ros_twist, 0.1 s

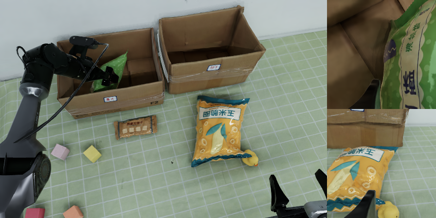R 173 -310 190, 94 -6 -35, -5 -100 3, 100. L 574 122 104, 26 -44 -86, -51 -82 26, 89. Camera 135 4 755, 41 -7 -91, -16 -99 0

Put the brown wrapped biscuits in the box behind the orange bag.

right_twist: {linear: {x: 0.000, y: 0.000, z: 0.000}, angular: {x: 0.00, y: 0.00, z: 0.00}}
right_gripper: {position: 0.100}
left_twist: {linear: {x: -0.001, y: 0.008, z: 0.023}, angular: {x: 0.00, y: 0.00, z: 0.00}}
left_gripper: {position: 0.090}
